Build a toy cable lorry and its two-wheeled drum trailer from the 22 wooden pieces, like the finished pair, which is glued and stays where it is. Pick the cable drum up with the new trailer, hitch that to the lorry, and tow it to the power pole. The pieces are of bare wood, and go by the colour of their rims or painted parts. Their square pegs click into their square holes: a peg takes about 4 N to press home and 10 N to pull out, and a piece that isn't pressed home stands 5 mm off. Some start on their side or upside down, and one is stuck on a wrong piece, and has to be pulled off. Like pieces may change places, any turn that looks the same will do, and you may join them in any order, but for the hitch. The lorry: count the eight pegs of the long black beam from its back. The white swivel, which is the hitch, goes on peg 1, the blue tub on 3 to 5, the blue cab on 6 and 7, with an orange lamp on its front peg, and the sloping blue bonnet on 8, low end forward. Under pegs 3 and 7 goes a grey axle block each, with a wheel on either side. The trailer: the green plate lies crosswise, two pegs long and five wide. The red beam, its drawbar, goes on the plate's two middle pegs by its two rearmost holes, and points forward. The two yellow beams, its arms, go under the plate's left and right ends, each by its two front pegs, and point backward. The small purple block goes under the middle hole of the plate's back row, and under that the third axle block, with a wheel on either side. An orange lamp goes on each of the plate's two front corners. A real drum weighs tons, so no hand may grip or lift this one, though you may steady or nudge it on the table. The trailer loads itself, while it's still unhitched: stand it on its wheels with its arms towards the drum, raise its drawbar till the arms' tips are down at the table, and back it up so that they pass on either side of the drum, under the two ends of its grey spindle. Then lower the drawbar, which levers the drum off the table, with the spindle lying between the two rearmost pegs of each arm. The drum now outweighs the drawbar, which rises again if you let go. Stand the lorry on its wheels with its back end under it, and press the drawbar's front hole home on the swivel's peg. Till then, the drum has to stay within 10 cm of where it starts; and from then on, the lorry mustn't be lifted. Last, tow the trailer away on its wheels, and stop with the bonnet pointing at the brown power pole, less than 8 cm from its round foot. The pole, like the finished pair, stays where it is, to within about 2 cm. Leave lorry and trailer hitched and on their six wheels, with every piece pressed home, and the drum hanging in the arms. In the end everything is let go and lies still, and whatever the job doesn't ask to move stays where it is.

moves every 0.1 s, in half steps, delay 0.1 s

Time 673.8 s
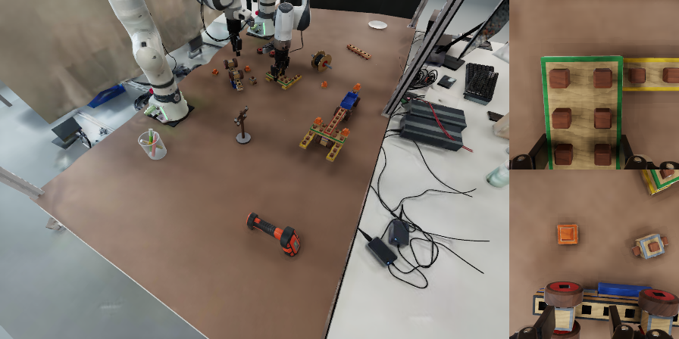C556 R470656559500600500540500409054e400525488 L532685541499600501567500574064e540555641

L500494503507502505490
L500494503505502503490
L500494500
L500494500503502503490
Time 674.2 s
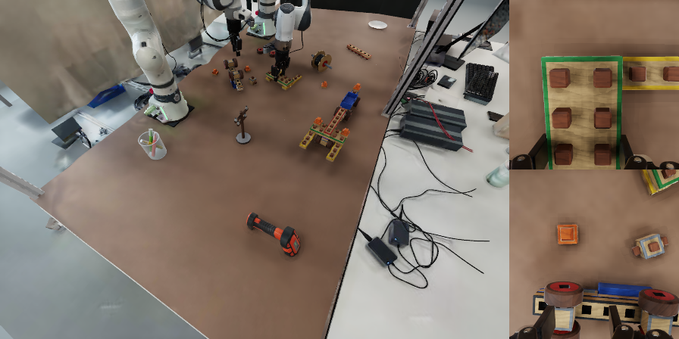C556 R470656559500600500540500409054e400525488 L532685541498600502567500574064e540556641

L501494502
L500494503501502502490
L500494503
L500494503
L500496503500502500490
L500496503
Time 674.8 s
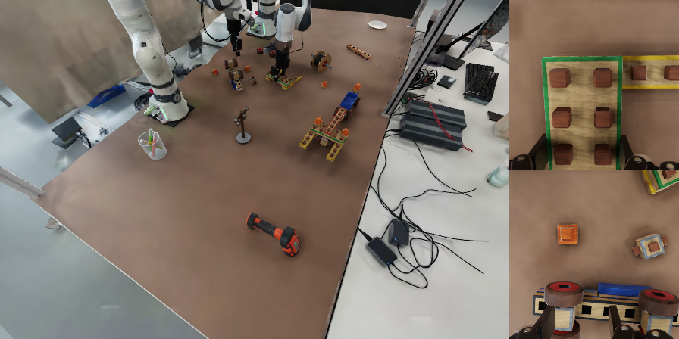C556 R470656559500600500540500409054e400525488 L532685541498600502568500574064e540556641

L500496503
L500496503499500496490
L500498503
L503498503
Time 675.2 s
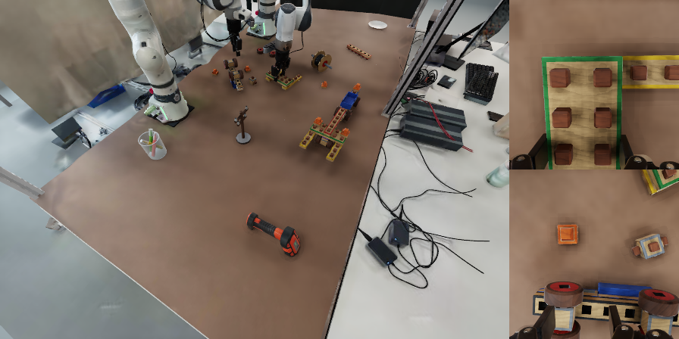C556 R470656559500600500540500409054e400525488 L532685541497600501568501573064e541556641

L503498503
L503498503
L503498503
L503496503
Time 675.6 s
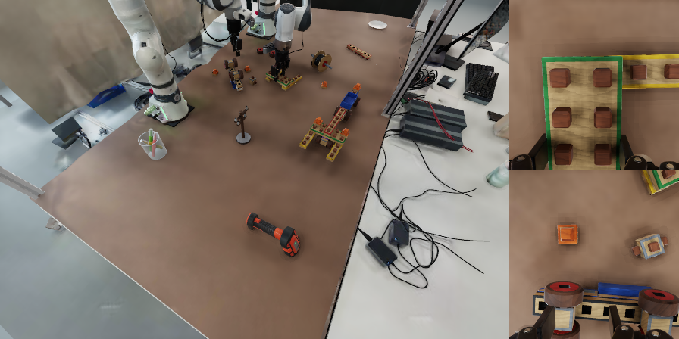C556 R470656559500600500540500409054e400525488 L532686541498600501569500573064e541556641

L503496503
L503496503
L503496503
L503496503
